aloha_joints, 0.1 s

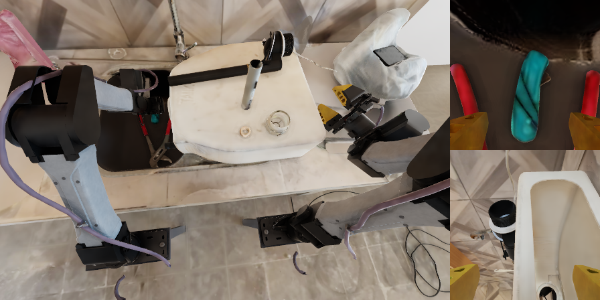R joints -48 104 32 62 -76 81, 339 -362 137, 88 48 -4, -4 0 -100, 70. L joints -2 135 75 2 -1 -4, 507 222 -86, 53 1 -85, 4 -100 1, 62. Camera 53 -1 555, 34 -9 -93, -11 -99 6
[-0.030, 2.356, 1.301, 0.040, -0.017, -0.061, 0.66, -0.838, 1.811, 0.550, 1.075, -1.332, 1.412, 0.75]

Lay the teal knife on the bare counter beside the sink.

[-0.034, 2.370, 1.308, 0.036, -0.031, -0.066, 0.66, -0.838, 1.811, 0.550, 1.075, -1.332, 1.412, 0.75]
